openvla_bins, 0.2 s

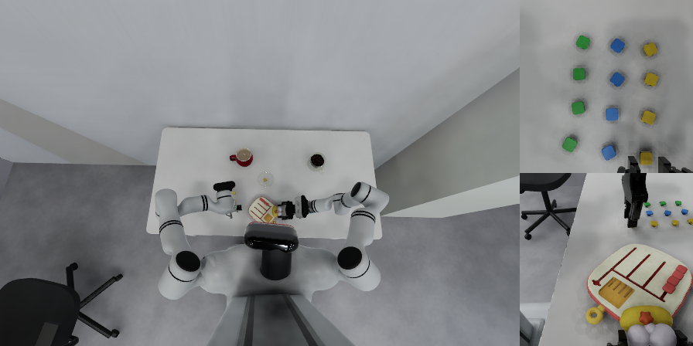R 108 194 1238, -70 21 68, 1 -95 31, 52. L -133 191 1240, 0 30 95, 99 -11 3, 26. Camera 1264, 0 -30 -95

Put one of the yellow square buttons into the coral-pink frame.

128 128 128 128 128 128 191 128 129 132 128 128 128 108
